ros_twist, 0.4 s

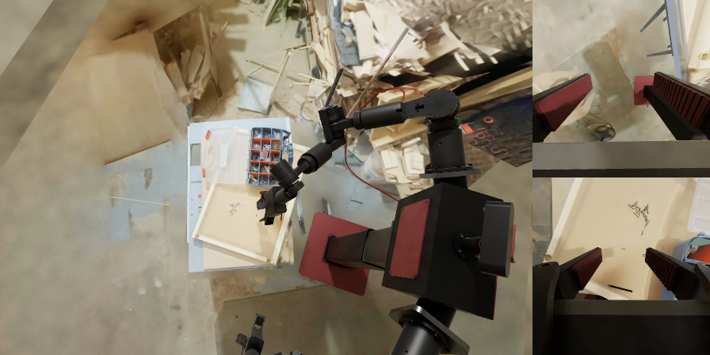R 496 21 132, 28 14 -95, 45 -89 0, 69. L 378 450 167, 3 -5 -100, -2 -100 5, 86. Camera 421 185 1273, 8 -26 -96, -95 -31 0

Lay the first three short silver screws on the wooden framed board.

right_twist: {linear: {x: 0.020, y: -0.039, z: -0.041}, angular: {x: -0.09, y: 0.19, z: -0.01}}
right_gripper: {position: 0.029}
left_twist: {linear: {x: 0.000, y: 0.000, z: 0.000}, angular: {x: 0.00, y: 0.00, z: 0.00}}
left_gripper: {position: 0.086}
